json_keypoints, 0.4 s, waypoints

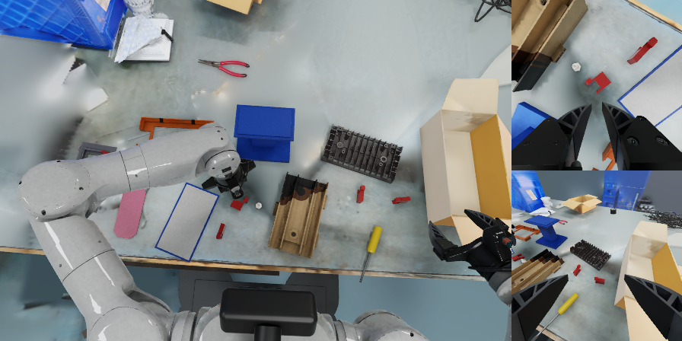R 256 -423 242, 77 28 -58, 35 -94 2, 89. L 359 96 78, -5 -9 -100, -48 88 -5, 27. Camera 99 18 1038, 31 2 -95, 5 -100 0
{"right": {"points": [164.0, -456.6, 311.8, 236.8, -372.3, 241.2, 275.2, -474.6, 243.2]}, "left": {"points": [364.9, 106.8, 197.6, 348.3, 117.1, 76.9, 370.6, 75.9, 79.4]}}

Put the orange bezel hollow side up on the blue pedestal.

{"left": {"points": [419.4, 242.8, 192.4, 391.2, 226.4, 74.4, 433.5, 203.3, 77.4]}}
